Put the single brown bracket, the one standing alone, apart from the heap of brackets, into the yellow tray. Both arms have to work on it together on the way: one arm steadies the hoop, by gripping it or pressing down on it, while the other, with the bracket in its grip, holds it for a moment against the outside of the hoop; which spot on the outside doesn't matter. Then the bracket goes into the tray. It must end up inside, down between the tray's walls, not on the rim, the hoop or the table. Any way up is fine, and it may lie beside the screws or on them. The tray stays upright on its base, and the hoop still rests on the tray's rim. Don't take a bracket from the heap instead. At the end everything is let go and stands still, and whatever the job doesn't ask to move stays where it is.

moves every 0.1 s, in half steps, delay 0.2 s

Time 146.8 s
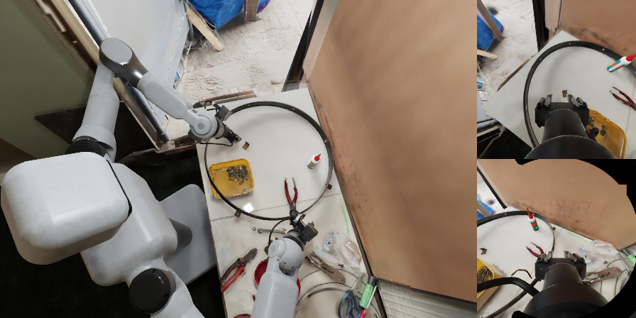C572 R564785279538581545569508428035e507698166 L497794371536591519571486431047e397699401

R508510517497504501500 L511514494500492504500
R507510514497504503500e523486527 L509512493500494504500
R506508516e521484527 L508512492499494506500
R510504513497502501500 L512508492500494504500
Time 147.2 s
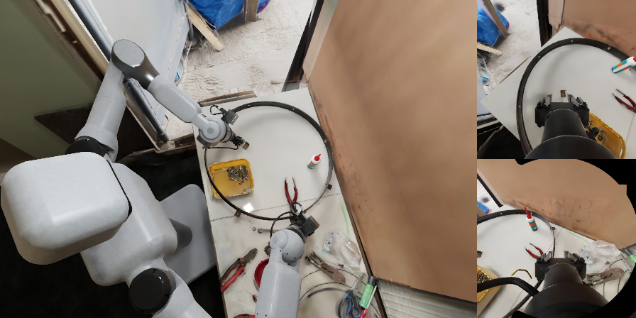C572 R565788283538583542567507426035e512698172 L499797369531593521575489435047e406699400

R504506511 L509508493500494504500
R504504511497502501500 L507508494500496504500
R506504507 L506508496501496503500
R505504509 L506508496501496503500
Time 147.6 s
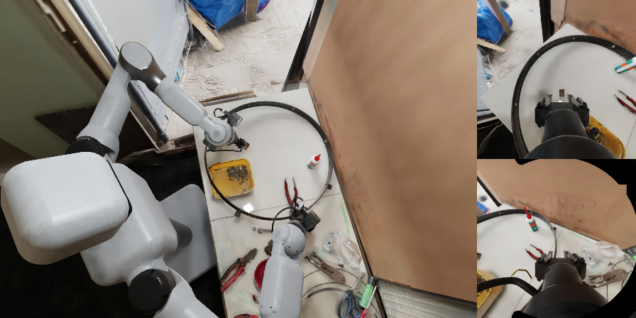C572 R566789286537584540566507425035e516696176 L501799368527594522578492438047e412700398

R503504508497502501500 L505508493500496504500
R501506507 L507506494
R502504510 L507506494499496502500
R503506508499502502500e512486518 L504506495500494504500
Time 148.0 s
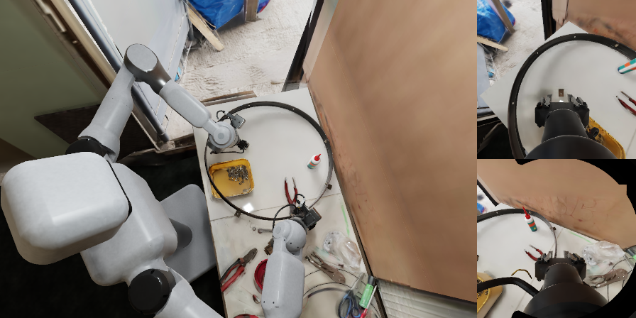C572 R567789287537585539565506424035e518695179 L502800367524594523580494440047e416701397

R502506510e513484521 L504506495500496504500
R505502509498502499500 L507506494499496502500
R504504506 L504508495499494502500
R503504508497502501500 L505506493500496504500e521496492
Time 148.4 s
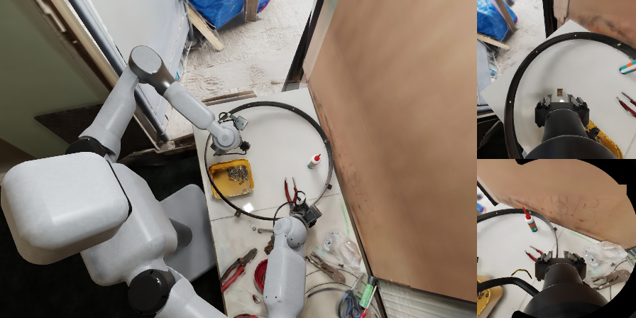C572 R567790289537585538564506424035e519694182 L504801366522595524581496442047e419702396

R504506506 L507506494e524496491
R502504505 L504502502
hold
hold
